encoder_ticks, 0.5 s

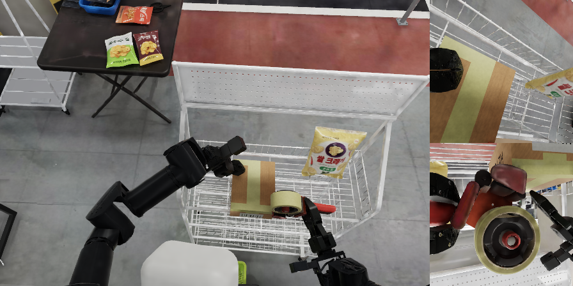R joints -22 -88 84 -118 12 19 -65, 388 -344 176, 96 29 5, -3 -8 100, 30. L joints -59 9 -59 -83 25 66 -31, 524 -136 131, 20 -58 -79, -95 -31 -1, 0. Camera 60 -40 1218, 47 1 -88, 2 -100 0
1799,1047,3002,704,2188,2266,1311,30,1372,2151,1380,1108,2338,2798,1697,0

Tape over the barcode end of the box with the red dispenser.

1802,1039,3004,742,2180,2225,1297,0,1374,2151,1377,1110,2339,2805,1696,0
